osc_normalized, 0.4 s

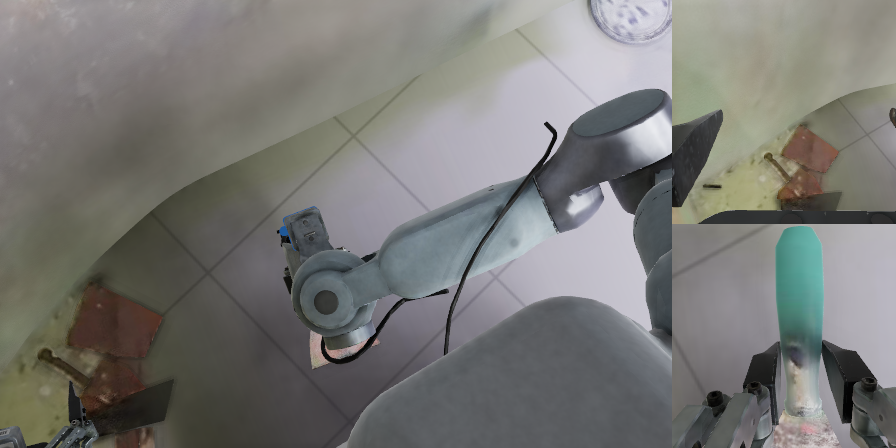R 303 -15 80, 26 -4 -97, -18 -98 0, 27. L 296 335 393, 77 -20 -60, -27 -96 -3, 101. Camera 115 60 1445, 16 -9 -98, -51 -86 0

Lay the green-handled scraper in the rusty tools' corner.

[-0.103, 0.331, -0.008, 0.008, 0.004, 0.436, 1.00, 0.000, 0.000, 0.000, 0.000, 0.000, 0.000, -1.00]
